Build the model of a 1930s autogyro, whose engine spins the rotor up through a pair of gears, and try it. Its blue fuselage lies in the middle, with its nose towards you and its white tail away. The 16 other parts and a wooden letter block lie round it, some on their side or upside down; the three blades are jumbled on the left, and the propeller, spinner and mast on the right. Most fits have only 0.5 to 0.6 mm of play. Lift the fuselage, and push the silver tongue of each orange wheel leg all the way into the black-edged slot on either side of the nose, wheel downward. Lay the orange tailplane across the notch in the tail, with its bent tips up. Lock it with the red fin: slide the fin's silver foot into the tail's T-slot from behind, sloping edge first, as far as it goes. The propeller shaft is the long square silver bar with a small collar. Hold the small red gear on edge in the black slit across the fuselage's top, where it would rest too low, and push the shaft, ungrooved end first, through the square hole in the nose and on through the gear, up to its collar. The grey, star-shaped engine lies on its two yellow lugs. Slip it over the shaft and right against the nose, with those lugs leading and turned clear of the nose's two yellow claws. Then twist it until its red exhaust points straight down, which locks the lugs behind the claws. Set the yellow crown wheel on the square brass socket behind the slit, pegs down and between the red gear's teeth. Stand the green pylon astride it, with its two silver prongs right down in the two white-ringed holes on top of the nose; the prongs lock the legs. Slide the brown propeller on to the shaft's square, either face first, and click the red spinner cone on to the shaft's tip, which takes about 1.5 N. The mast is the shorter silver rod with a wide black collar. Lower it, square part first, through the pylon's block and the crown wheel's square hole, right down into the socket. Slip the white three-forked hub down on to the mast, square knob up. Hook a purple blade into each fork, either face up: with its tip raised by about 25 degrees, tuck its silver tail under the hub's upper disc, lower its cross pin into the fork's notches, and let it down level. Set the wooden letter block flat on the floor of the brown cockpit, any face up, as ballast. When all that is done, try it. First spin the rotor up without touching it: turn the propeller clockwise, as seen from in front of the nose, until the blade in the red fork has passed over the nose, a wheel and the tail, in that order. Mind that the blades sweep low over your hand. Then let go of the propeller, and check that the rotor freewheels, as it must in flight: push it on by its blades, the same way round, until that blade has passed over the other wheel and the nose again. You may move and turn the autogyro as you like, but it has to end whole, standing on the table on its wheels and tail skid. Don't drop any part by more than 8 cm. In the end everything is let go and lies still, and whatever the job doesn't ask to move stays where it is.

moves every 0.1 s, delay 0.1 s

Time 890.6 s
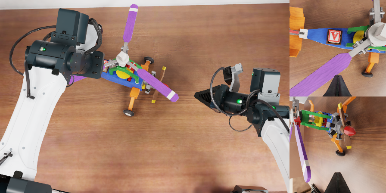C569 R538685322422550538554584501000 L464670339507589544598501482000

L494517507498497500500
L494519506497497500500
L494521505496497500500
L495521503495498500500
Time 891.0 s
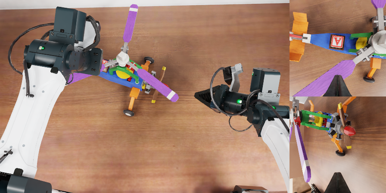C569 R538685322422550538554584501000 L462670342507589546599501484000

L496520501495498500500
L497518500496499500500
L498517500496499500500
L498517499496499500500
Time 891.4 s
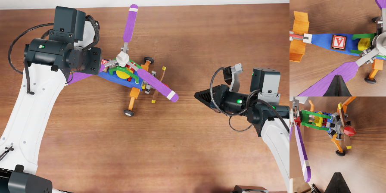C569 R538685322422550538554584501000 L462671342506589545599501485000

L498517499496499500500
L498515499496499500500
L499509499
L500504500
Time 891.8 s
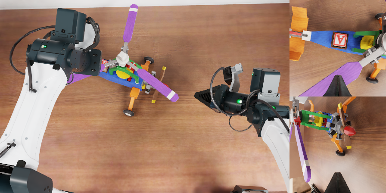C569 R538685322422550538554584501000 L461675342506590543599501485000

hold
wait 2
L498491510500499500500
L496481521500498500500
L496492524
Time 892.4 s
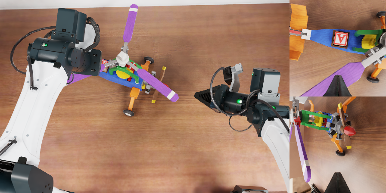C569 R538685322422550538554584501000 L460675344505592539599501486000

L498507521504498500500
L500519511503499500500
L500528502
L500527494
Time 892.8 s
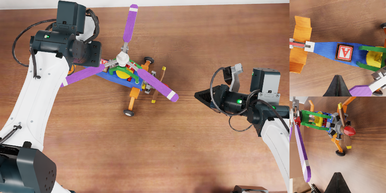C569 R538685322422550538554584501000 L460680350505590543599501487000

L500522489
L503511479500501500500
L506498472501503500500
L512486469504505499500
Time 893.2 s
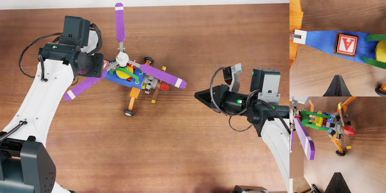C569 R538685322422550538554584501000 L459690344504592538599501487000

L518482470505506499500
L522485473504508499500
L521489476503507499500
L519491481503507499500
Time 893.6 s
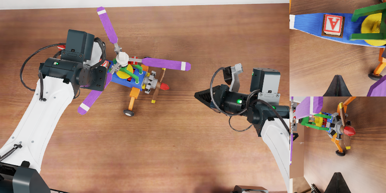C569 R538685322422550538554584501000 L464688336507592540598501481000

L517491484503506499500
L517489487503506499500
L517488489503506499500
L515479491503505499500
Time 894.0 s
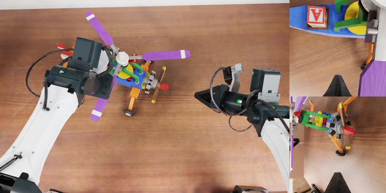C569 R538685322422550538554584501000 L469688331509591539597501475000

L512471491503504499500
L508459495503503499500
L507445502506502498500
L507453505508501498500
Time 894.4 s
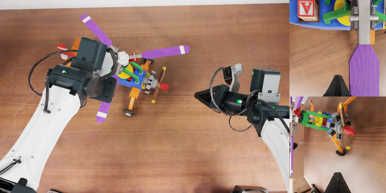C569 R538685322422550538554584501000 L471682328509593536596501472000

L506469504507501498500
L505481500505501499500
L504482500504501498500
L504482500504501498500
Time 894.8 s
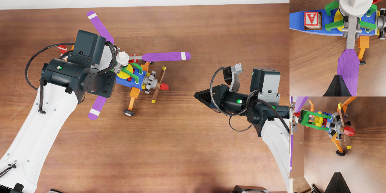C569 R538685322422550538554584501000 L471679329510592538596501472000

L504482500504501499500
L504484501504501499500
L503488500503500499500
L501494500
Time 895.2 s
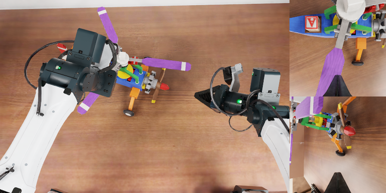C569 R538685322422550538554584501000 L472674329511591541596501471000

hold
hold
hold
hold
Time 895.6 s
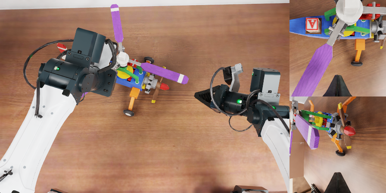C569 R538685322422550538554584501000 L472674329512590541596501472000

hold
hold
hold
hold
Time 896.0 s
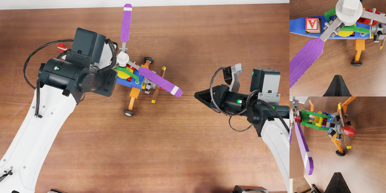C569 R538685322422550538554584501000 L472674329512590541596501472000

hold
hold
hold
hold
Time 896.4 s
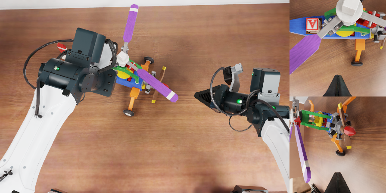C569 R538685322422550538554584501000 L472674329511590541596501472000

hold
L491490510500497500500
L483479521500494500500
L479487529501492500500
L478502528500492500500
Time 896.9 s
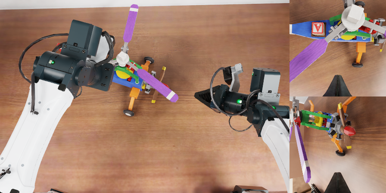C569 R538685322422550538554584501000 L470668332510590543597501475000

L481514521498494500500
L485512519498495500500
L488511516499496500500
L491511514
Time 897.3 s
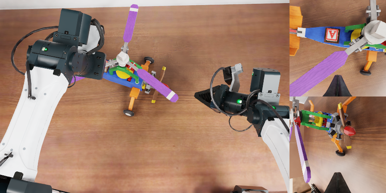C569 R538685322422550538554584501000 L465670338507590542598501482000

L492512511
L492513509499498500500
L493515508
L493517507498498500500
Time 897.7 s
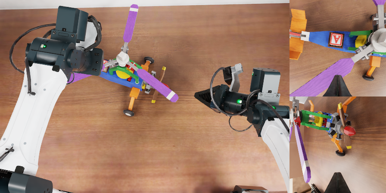C569 R538685322422550538554584501000 L463670341506589544599501484000

L492519506497498500500
L493519504496498500500
L494519502496499501500
L496518501496499501500
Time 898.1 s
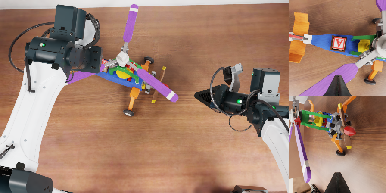C569 R538685322422550538554584501000 L462671343506589545599501485000

L496516500497499500500
L496516500497499500500
L496517499496499500500
L496514498496500501500
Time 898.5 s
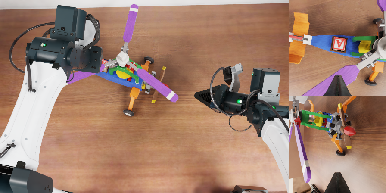C569 R538685322422550538554584501000 L462673343506589544599501486000

L498509499
L499505499
hold
hold
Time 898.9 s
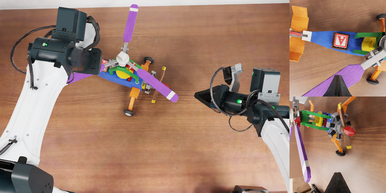C569 R538685322422550538554584501000 L461675343505591542599501486000

hold
hold
L498490510501499500500
L497481519
L497493522
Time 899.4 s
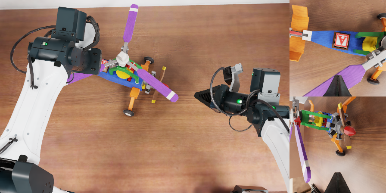C569 R538685322422550538554584501000 L460675345504591540599501487000

L498509519503499500500
L500520510
L500529502
L500528494
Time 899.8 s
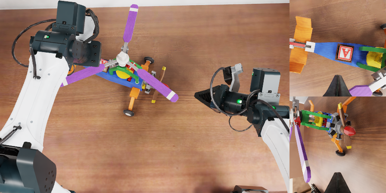C569 R538685322422550538554584501000 L460678350504590544599501488000

L501524489
L504513479499502500500
L507500471501503500500
L512488468503505499500
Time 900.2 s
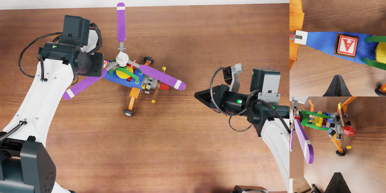C569 R538685322422550538554584501000 L459690344504592538599501488000

L518483469505507499500
L521485473504508499500
L521489477503508499500
L519491482503507499500
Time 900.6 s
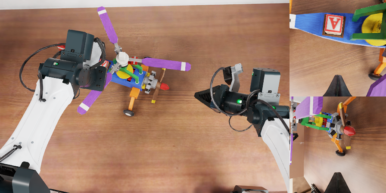C569 R538685322422550538554584501000 L464688336506591540598501482000

L517492484502506499500
L517491487502506499500
L518490488503506499500
L515481489502505499500
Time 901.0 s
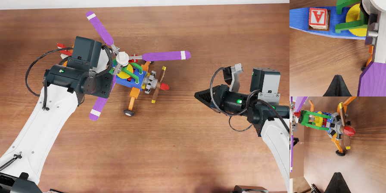C569 R538685322422550538554584501000 L469688331509591540597501476000

L512471490502504499500
L508459495503503499500
L508447503507502498500
L507456505507501498500
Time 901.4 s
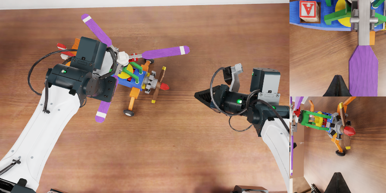C569 R538685322422550538554584501000 L470682328509593536596501473000

L506470503506501498500
L505481500504501499500
L505483500504501499500
L505483500504501498500
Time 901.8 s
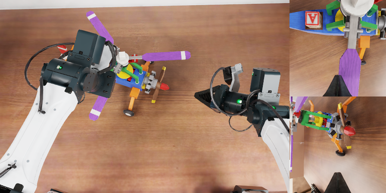C569 R538685322422550538554584501000 L471679329510592538596501473000

L505483500504501498500
L504485500504501499500
L502489500503501499500
L501494500
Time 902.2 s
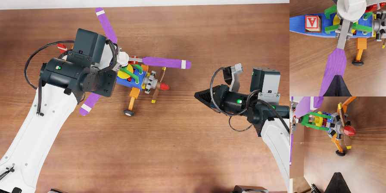C569 R538685322422550538554584501000 L472675329511591541596501471000

hold
hold
hold
hold
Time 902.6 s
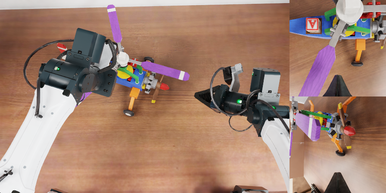C569 R538685322422550538554584501000 L472674329511590541596501471000

hold
hold
hold
hold
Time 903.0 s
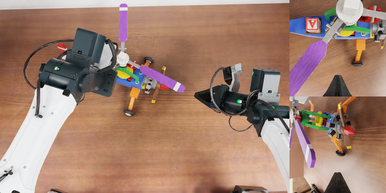C569 R538685322422550538554584501000 L472674329511590541596501471000

hold
hold
hold
hold
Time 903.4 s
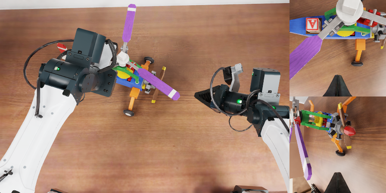C569 R538685322422550538554584501000 L472674329511590541596501471000

hold
hold
L492490509500497500500
L484479518500494500500
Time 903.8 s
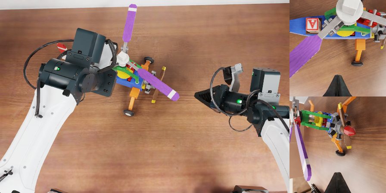C569 R538685322422550538554584501000 L472674329511591541596501471000

L480486526501492500500
L481504526499492500500
L484516520497494501500
L487515518497495501500
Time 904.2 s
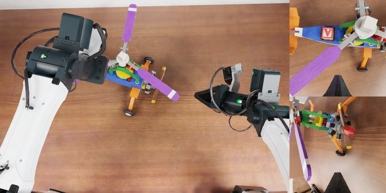C569 R538685322422550538554584501000 L466669335508590543598501480000

L490513516499496500500
L493513513500497500500
L494515510
L494518508497498500500
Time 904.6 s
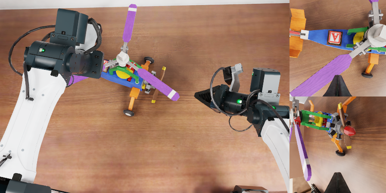C569 R538685322422550538554584501000 L464669339507589545598501483000

L494522506496498501500
L494524506496498501500
L495524505496498501500
L495524502495498501500
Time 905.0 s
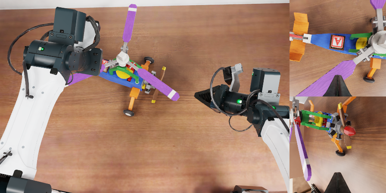C569 R538685322422550538554584501000 L462669341507588547599501484000

L496523500494499501500
L497521500494499501500
L497520500495499501500
L497520500495499501500
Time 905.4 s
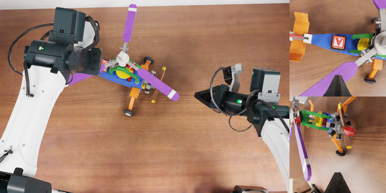C569 R538685322422550538554584501000 L462671342506589546599501485000

L497518499495499500500
L498516499496499500500
L499511500
L500504500
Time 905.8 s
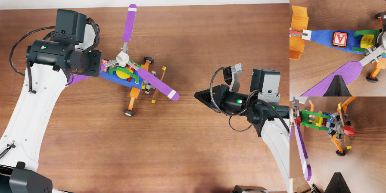C569 R538685322422550538554584501000 L461675341505590543599501485000

hold
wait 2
L498490510
L496480520500498500500
L496492524
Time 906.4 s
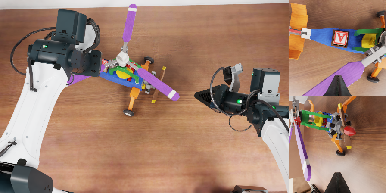C569 R538685322422550538554584501000 L461675342505591541599501486000

L498507521504498499500
L499520512
L500528502
L500527494
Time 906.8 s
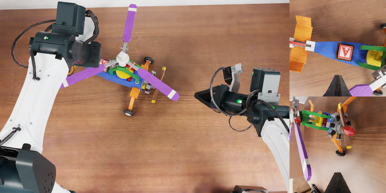C569 R538685322422550538554584501000 L460678349504590544599501488000

L501524490
L504512481499502500500
L507500473
L512488469503505499500
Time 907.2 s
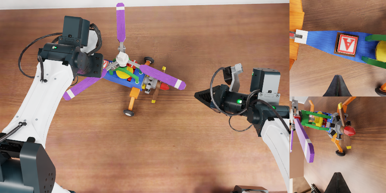C569 R538685322422550538554584501000 L459689345504592539599501488000

L518483469505507499500
L521485474505508499500
L521488477504508499500
L519490482503507499500
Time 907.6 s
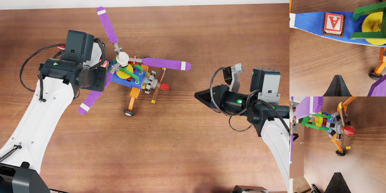C569 R538685322422550538554584501000 L464688335506592540598501482000

L518490485503506499500
L517490488503506499500
L517490488503506499500
L514480490503505499500
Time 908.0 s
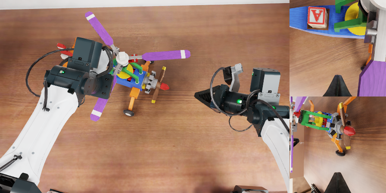C569 R538685322422550538554584501000 L468688331509591540597501476000

L512470492503504499500
L508458495503503499500
L508446503506502498500
L507455505507501498500
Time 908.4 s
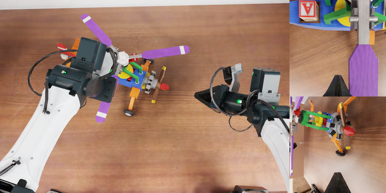C569 R538685322422550538554584501000 L470683328509593536596501473000

L506471504506501498500
L505483501504501499500
L504484500504501499500
L504484500504501499500
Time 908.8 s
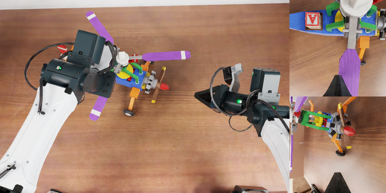C569 R538685322422550538554584501000 L471678329510592538596501472000

L505484500504501499500
L504485501504501499500
L502488500503500499500
L500493500
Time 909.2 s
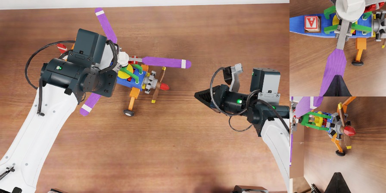C569 R538685322422550538554584501000 L472675329511591541596501471000

L500497500
hold
hold
hold
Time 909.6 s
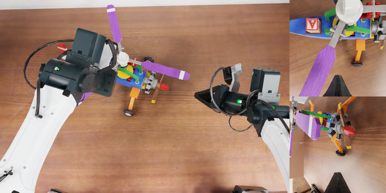C569 R538685322422550538554584501000 L472674329511590541596501471000

hold
hold
hold
hold
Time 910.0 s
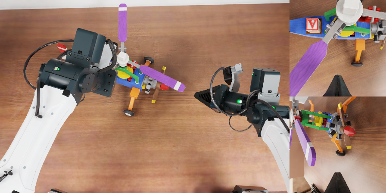C569 R538685322422550538554584501000 L472674329511590541596501472000

hold
hold
hold
hold
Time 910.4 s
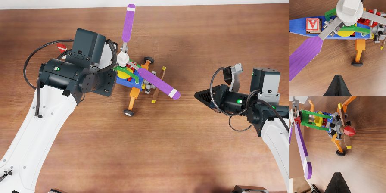C569 R538685322422550538554584501000 L472674329511590541596501472000

hold
hold
hold
L492490509500498500500
L485480518500495500500
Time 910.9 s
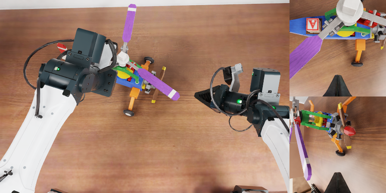C569 R538685322422550538554584501000 L472673329511590541596501472000

L481487526501493499500
L479503526499492500500
L481515520497494500500
L486514517497495500500
